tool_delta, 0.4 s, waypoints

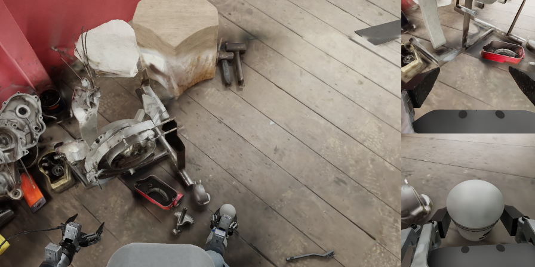R 143 1457 352, 29 57 76, 93 0 -36, 66. L -364 1271 282, 24 56 79, 96 -1 -28, 101. Camera 1500, 2 90 44, 100 -2 0

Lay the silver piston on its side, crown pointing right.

R511500490499496503459
